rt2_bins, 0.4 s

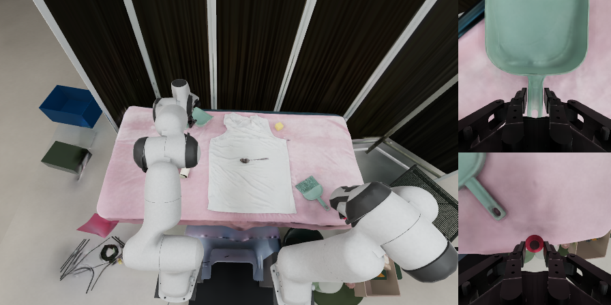R 238 -514 60, -2 -2 -100, -5 -100 2, 26. L 734 313 54, 2 0 -100, -54 -84 -1, 25. Camera -89 50 1164, 50 1 -86, 6 -100 2

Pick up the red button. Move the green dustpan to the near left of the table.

0 128 128 128 128 128 128 254 128 128 128 128 128 128 255
